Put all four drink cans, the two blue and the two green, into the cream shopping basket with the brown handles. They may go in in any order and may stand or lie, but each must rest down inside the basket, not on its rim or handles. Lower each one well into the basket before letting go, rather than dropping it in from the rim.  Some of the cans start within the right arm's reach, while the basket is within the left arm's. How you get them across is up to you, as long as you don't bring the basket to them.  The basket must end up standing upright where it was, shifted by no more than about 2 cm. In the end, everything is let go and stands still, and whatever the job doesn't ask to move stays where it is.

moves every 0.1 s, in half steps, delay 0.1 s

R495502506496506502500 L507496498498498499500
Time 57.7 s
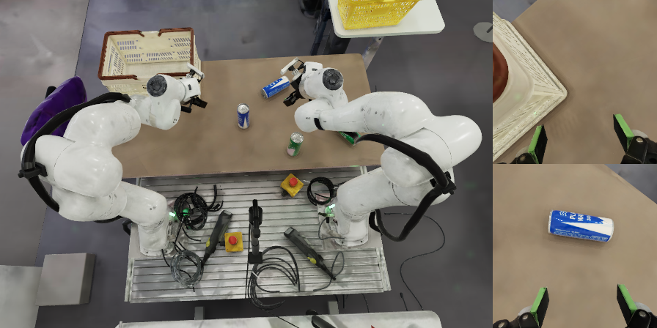C569 R545767434479587545571482568088e602655317 L441771430517588544587507452087e398656309

R493502512493514505500 L517490495497496498500
R486504522485526509500 L533482490492490497500
R482506526481534511500 L542474485490484497500
R479506530477544513500 L552470482484476495500
R479506530475552513500 L558470482481470495500
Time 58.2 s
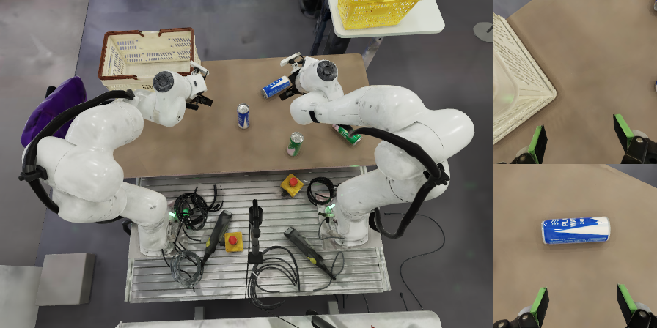C569 R543768438481590540585495552088e599655322 L448767428516590540592502460087e400657308

R481506528473554512500 L563472481477466494500
R481502528474554510500 L563474481477462494500
R483504528475556509500 L560476481477460494500
R483504525477556507500 L560478481478460496500
R483504525478556506500 L562480483478460498500
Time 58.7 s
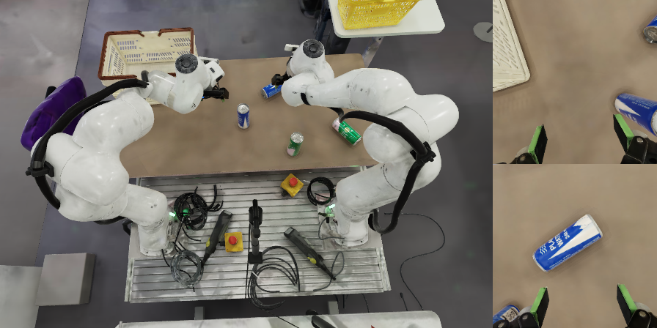C569 R538769444488596526599512502088e594657333 L463761422510596526599491494087e404657309

R485504526478558506500 L561482484477460500500
R485504526478558503500 L562484483479460501500
R482504526479558501500 L565482482480460502500
R481504528480558497500 L567484479482464504500
R481504528481558495500 L569484480483466505500
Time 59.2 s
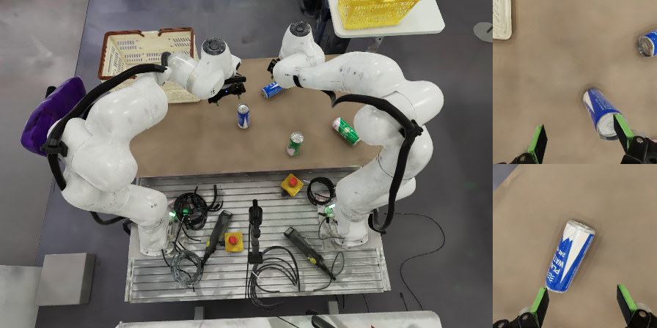C569 R534771450494599511584511448088e591661346 L480756417504599509594493532087e408658318

R481504531484552495500 L558490484486472504500
R482502529487544495500 L552492485489478504500
R487502523491530495500 L536494490495486503500
R490502520495520496500 L526496493498492503500
R495500509498510499500 L511498496
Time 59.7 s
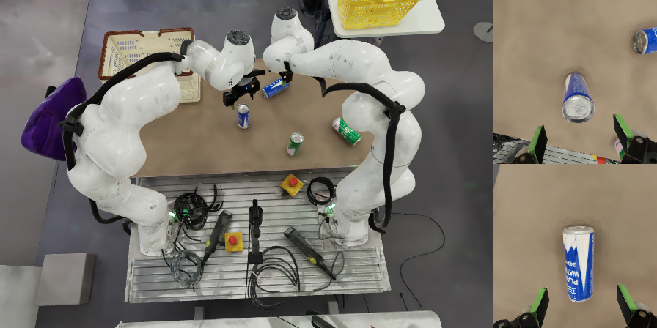C569 R529772457499600500558501418088e587666358 L493755413501600500586500551087e412660328

hold
hold
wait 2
R501514498 L500512500
R501528498 L499524502
R500556500 L499548502
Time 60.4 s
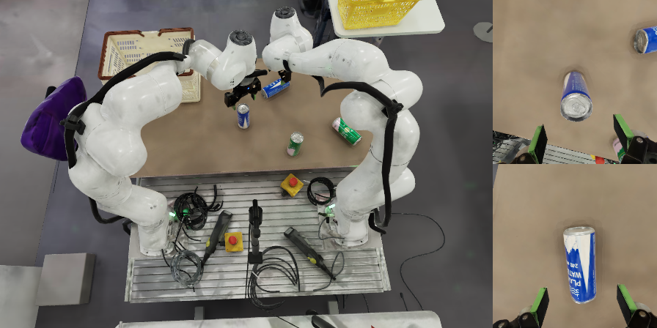C569 R529773457500600500555500417088e586668360 L493756413500600500585500552087e413660329

R500572503 L498562503
R500570503 L496558502
R499556504 L499546502
R499534502 L502528501
R499526502 L502522501
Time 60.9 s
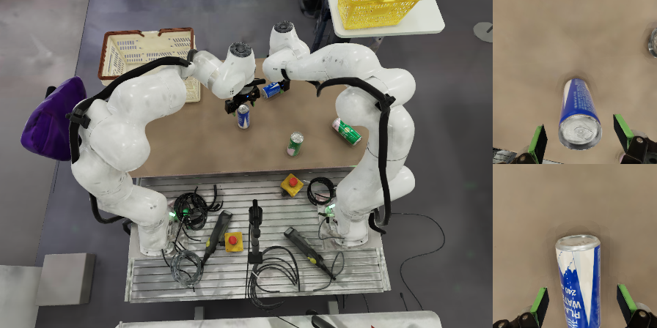C569 R529788457500600499556500417088e585671364 L493768413500600499585500552087e414661333

R499518502 L500516503
R500512503 L499510502
R499506502 L501504498
hold
hold
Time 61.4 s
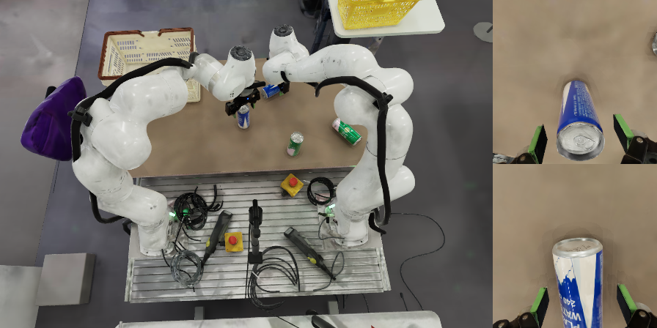C569 R529791457500600500556500417088e584672366 L493771413500600499585500552087e414662334

hold
hold
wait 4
R500502500500500500460 L500502500500500500460
R500502500500500500460 L500502500500500500460
R500502500500500500460 L500502500500500500460
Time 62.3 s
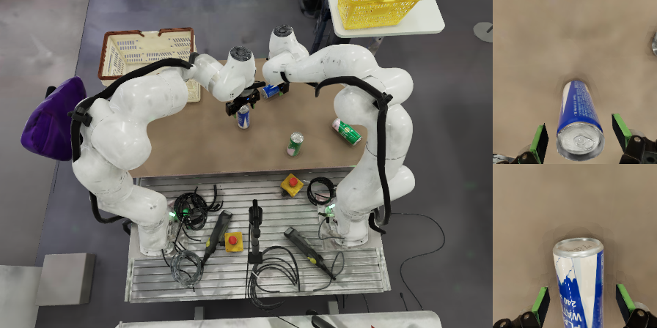C569 R529792457500600500555500417081e584672366 L493771413500600500585500552080e414662334

R500500500500500500460 L500500500500500500460
R500500500500500500460 L500502500500500500460
R500500500500500500460 L500502500500500500460
R500500500500500500460 L492484507500500500460
R500500500500500500460 L485468513500500500460
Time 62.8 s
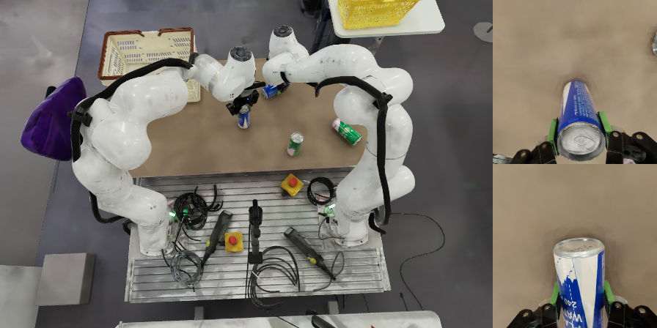C569 R529792457500600500555500417054e584672366 L493771413500600500585500552054e414662333

R500500500500500500460 L468432528500498500460
L459408536498496499490
R490488500 L447386545501484498490
R481474498 L444380545501474498490
R461458498 L440378547501466498490
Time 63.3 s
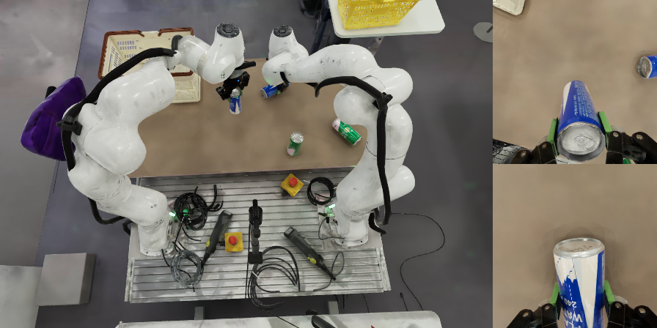C569 R528791457500600500556500417054e583672366 L482751422500600502580499560054e411660329

R451452497 L442380548501462498490
R440462499498484499490 L436388559502458497490
R438472497498470499490 L433394559502456497490
R439484500497456500490 L421406568502454497490
R443486501499448502490 L416416574502454497490
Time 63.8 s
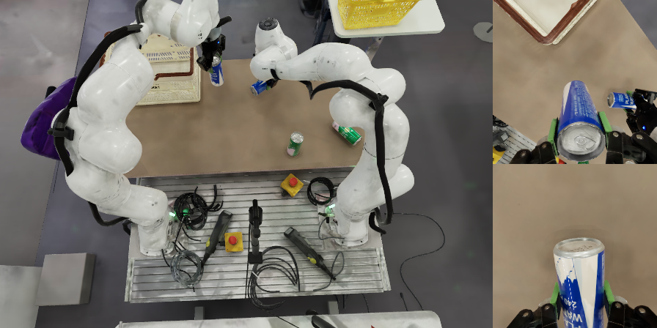C569 R514782456500600500568500427054e580673366 L465722437501600506551495586054e407659328

R445490502500444500490 L409438584504456495490
R443494501500440500490 L404454587504456495490
R440500499498440499490 L398478591502458497490
R442502500497440500490 L398490591502462497490
R446502501500448500490 L409500584502470497490
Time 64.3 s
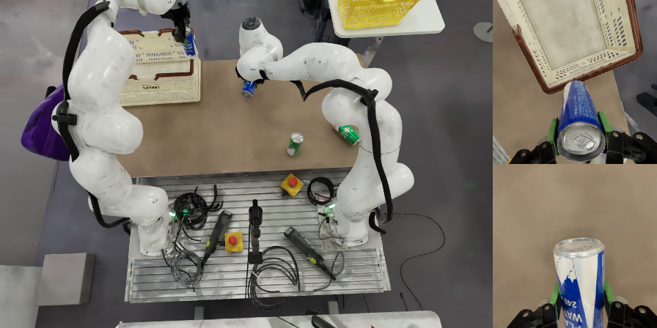C569 R498782456500600500598500478054e575680370 L436711462501599510509490599054e404663340

R446502501500456500490 L418504575502476497490
R456502501500468500490 L445504554502486497490
R463502502497478500490 L464504536501492498490
R485498503498490499490 L489496511
R497494500 L498492503
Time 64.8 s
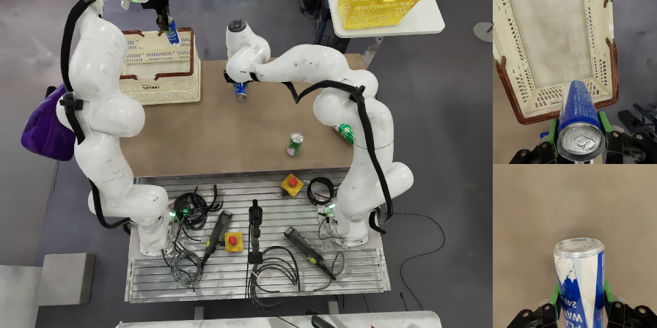C569 R488784456500600500600500504054e570685374 L422713474501599512496488599054e402668350

R500494500 L501496498
R500496500
R500496500
R500496500 L501496498
R500496500 L501496498
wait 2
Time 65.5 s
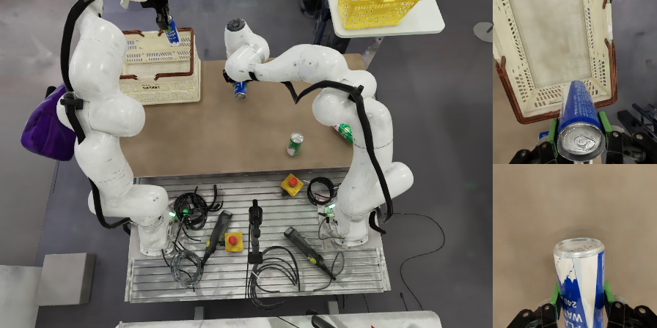C569 R488783456501600500600499504054e570686374 L422712474501599512495488599054e402668351

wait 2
R501510498 L500518500498500499490
R501520498 L499536502496500499490
R500530500 L499574504489500501490
R498534503 L499598507486498502490
R499526504 L499624507486498502490
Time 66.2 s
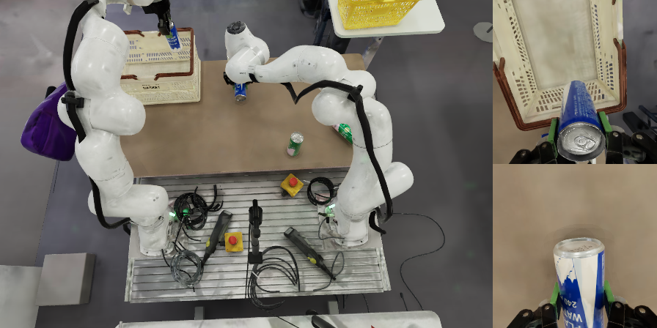C569 R488787455501600499600499504054e570687375 L422723474501600506495494600054e402669352

R498520503 L499634504490498503490
R499512502 L500636500
R499510502 L502634501
R500506503 L498610503
R500504503 L497588500
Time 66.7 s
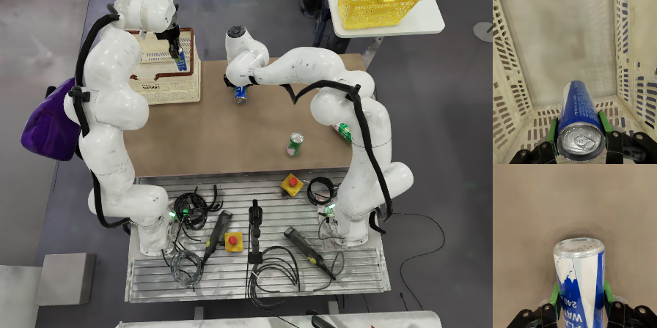C569 R488791455501600499600499504054e569688376 L422757475501600499495501600054e402673358

L499554502
L500536500
L499520502
L499514502
L499508502
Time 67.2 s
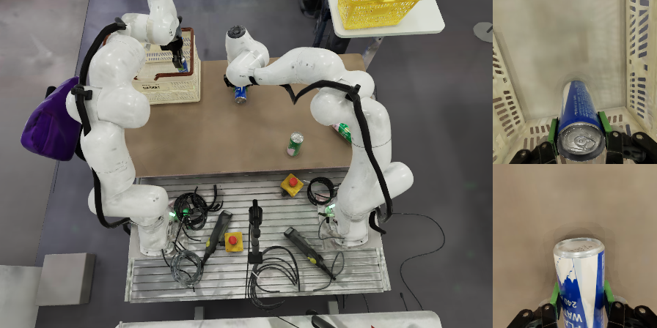C569 R488791456501600500600499504054e569688376 L422768475501600500495500600054e402674360

L499504502
hold
hold
hold
hold
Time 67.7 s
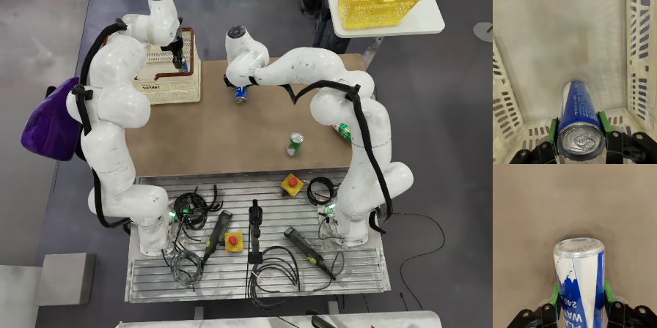C569 R488791456501600500600499504054e569688376 L422769475500600500494500600054e403674360

hold
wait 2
R500500500500500500534 L500500500500500500534
R500500500500500500534 L500500500500500500534
R500500500500500500534 L500500500500500500534
R500502500500500500527 L498502499500500500526
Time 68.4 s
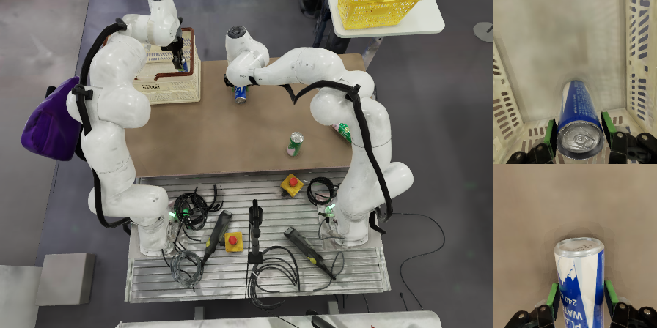C569 R488791456501600500600499504065e569688375 L422769475500600500494500600066e403674360

R504484498500500500518 L498488499500500500518
R508468496500500500509 L500474500500500500509
R531442483 L501444498500502500500
R551432471499498502500 L502426497498504499500
R583440456499492502500 L508404496498518499500
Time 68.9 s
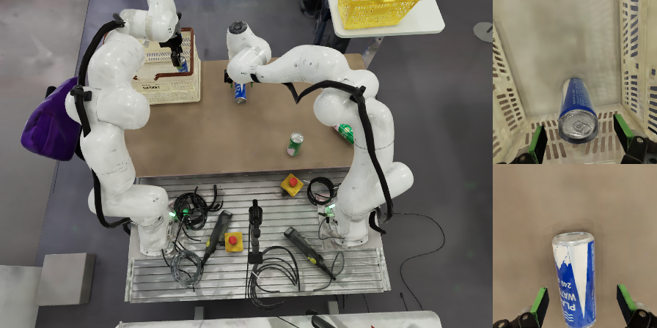C569 R493781454501600501600499504088e574681370 L422759475500600501495499600087e403673358

R603452446499488502500 L515394494498532499500
R617476439499486502500 L533400490498538499500
R618486437499484502500 L541412487497540500500
R617496435499482502500 L565436482497544500500
R618500437500480503500 L580450479499548502500
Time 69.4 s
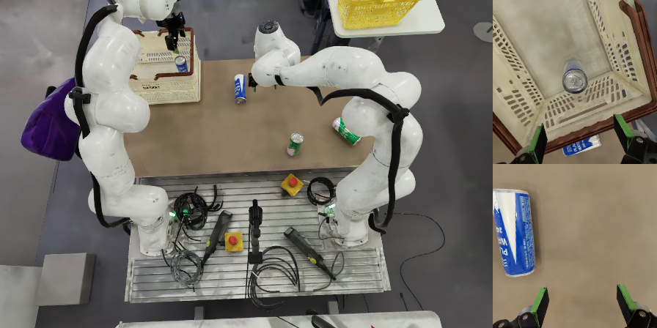C569 R519773441501600500599499516088e586664353 L429737473500600500526500597087e404671355

R619500439500478503500 L591480475500550500500
R621498437500478503500 L589500474500550500500
R618498437499478502500 L587526474498552499500
R618498437500478503500 L588538475500554500500
R618500440500478503500 L586556478500554500500
